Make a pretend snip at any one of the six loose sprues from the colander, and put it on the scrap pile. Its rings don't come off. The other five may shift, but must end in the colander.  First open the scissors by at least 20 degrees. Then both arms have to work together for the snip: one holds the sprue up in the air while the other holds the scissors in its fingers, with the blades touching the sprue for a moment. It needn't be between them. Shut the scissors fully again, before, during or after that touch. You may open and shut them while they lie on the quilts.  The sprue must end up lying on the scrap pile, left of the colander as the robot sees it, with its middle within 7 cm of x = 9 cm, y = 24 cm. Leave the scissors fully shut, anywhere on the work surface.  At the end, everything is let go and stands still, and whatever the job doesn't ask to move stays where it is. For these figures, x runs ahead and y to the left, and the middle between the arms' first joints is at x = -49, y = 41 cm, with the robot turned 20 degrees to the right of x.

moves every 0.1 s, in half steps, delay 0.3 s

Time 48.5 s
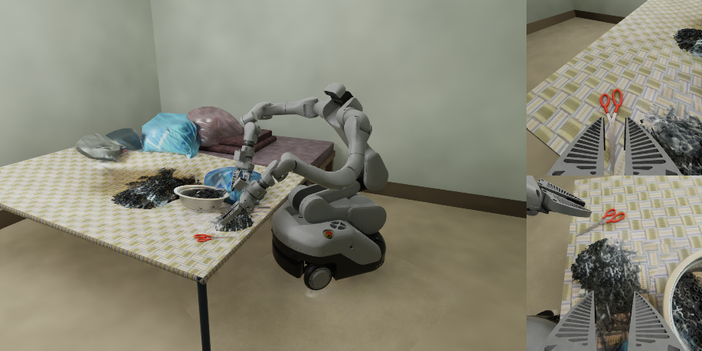C520 R466685671477590462413499549063e503605780 L453693607429570495493501600034e594638606

hold
hold
hold
hold
hold
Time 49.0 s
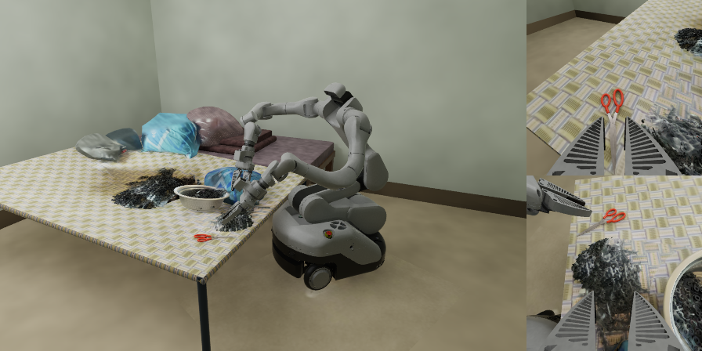C520 R466685671478590462413499549063e503605780 L453693606429570495493501600034e594638606

hold
hold
hold
hold
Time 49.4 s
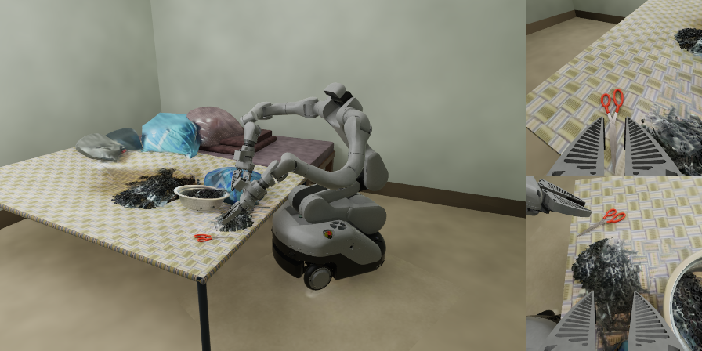C520 R466685671478590462413499549063e503605780 L453693606429570495493501600034e594638606

hold
hold
hold
hold
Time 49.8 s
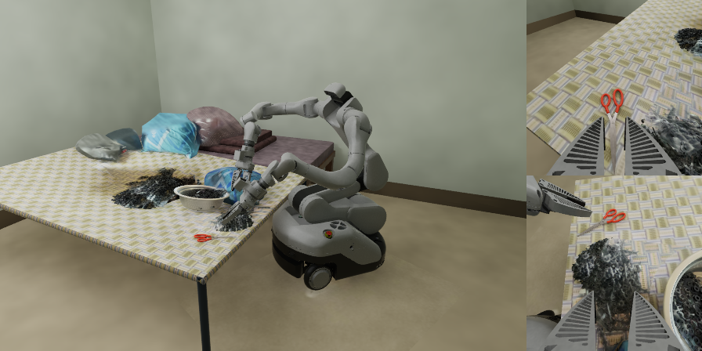C520 R466685671478590462413499549063e503605780 L453693607429570495493501600034e594638606

hold
